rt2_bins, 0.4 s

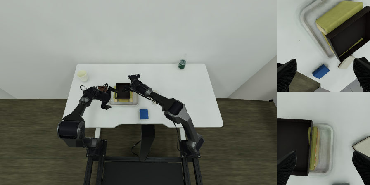R 382 60 137, 43 4 -90, 7 -100 -1, 99. L 292 211 141, 27 -42 -87, 82 -37 44, 99. Camera -161 32 1033, 50 0 -87, 1 -100 1

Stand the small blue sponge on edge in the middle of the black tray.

0 128 92 121 125 137 147 1 118 91 120 105 150 140 0
